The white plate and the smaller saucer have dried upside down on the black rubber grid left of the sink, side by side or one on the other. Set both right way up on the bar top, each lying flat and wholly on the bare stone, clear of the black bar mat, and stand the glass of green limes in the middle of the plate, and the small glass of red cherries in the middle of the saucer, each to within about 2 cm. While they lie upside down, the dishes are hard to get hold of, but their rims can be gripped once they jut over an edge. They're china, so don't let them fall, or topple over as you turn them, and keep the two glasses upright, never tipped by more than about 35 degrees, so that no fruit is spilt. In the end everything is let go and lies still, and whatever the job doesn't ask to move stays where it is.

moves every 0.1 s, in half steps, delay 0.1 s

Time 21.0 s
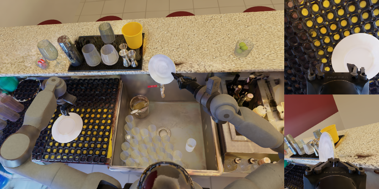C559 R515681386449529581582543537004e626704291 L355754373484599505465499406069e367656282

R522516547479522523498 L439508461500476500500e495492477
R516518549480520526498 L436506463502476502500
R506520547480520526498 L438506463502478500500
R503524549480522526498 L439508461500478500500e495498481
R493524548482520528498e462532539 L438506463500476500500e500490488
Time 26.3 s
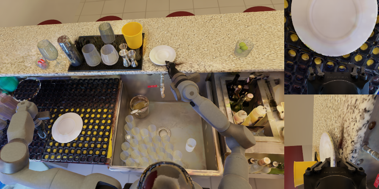C559 R508708422474539588511592462015e588733313 L312773346483598495525500403069e363662277

R498506500 L498504498
R498506500 L498504498
R501502492 L498504498
R504500486 L498504498
R507494477 L502502498
R512488469 L504502501
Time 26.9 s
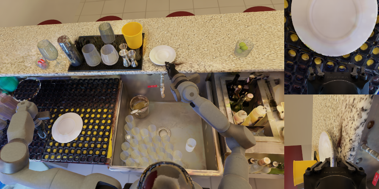C559 R508708420474540588511592461016e588733312 L312773346483598495525500403069e363661277

R516478456e507508491 L514502504
R518468446e510508489 L523502507
R493464451506494487500 L542502514
R473462458510488471500 L558502522
R461466462513484463500 L569502524500504498500
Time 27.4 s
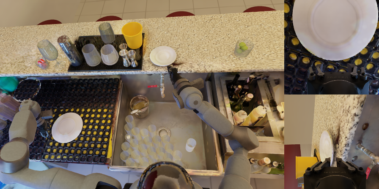C559 R508703408475542587522590463016e591730312 L319773349483598495526500403069e364660277

R461468464513486463500 L570504522
R460474466511486465500 L576504521
R460472468513484465500 L578502519
R462476470513484465506e515424524 L579502515
R459480472511484465506e515416522 L577504515
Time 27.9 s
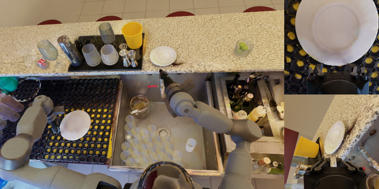C559 R497698399476541588554581477017e591718318 L336773354483598496525500403070e366656280

R467478477513484463505 L577504515
R465484477513484465500 L576504517
R463490475513484465500e502432514 L577504515
R463490477513482465500e504424513 L575504514
R468490480515482466500 L577504515
